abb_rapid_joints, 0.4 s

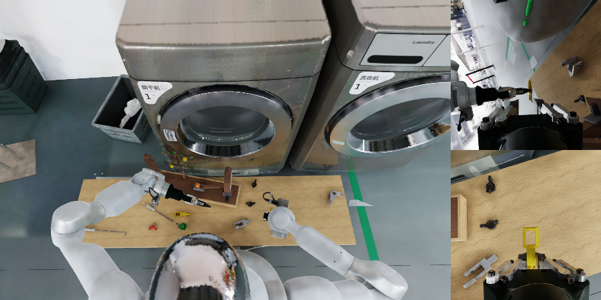R joints -49 33 -12 124 120 -20 79, 338 -237 257, 27 -4 -96, -29 -95 -5, 14. L joints -8 -44 81 -71 85 -33 -65, 377 50 341, -30 -91 -28, 35 16 -92, 24. Camera 41 -41 1491, 47 1 -88, -3 -100 -2
T_ROB_R: MoveAbsJ [-48.9,32.7,-11.5,124.4,120.5,-19.8,78.9], vmax, fine, tool0;
T_ROB_R: g_MoveTo 14.1;
T_ROB_L: MoveAbsJ [-8.1,-43.7,81.0,-70.8,85.4,-33.0,-65.0], vmax, fine, tool0;
T_ROB_L: g_MoveTo 24.3;

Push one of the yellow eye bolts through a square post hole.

T_ROB_R: MoveAbsJ [-40.5,36.3,-21.1,126.9,118.6,-24.3,82.5], vmax, fine, tool0;
T_ROB_R: g_MoveTo 0.0;
T_ROB_L: MoveAbsJ [-9.3,-44.9,83.6,-69.6,84.8,-31.9,-67.4], vmax, fine, tool0;
T_ROB_L: g_MoveTo 23.3;
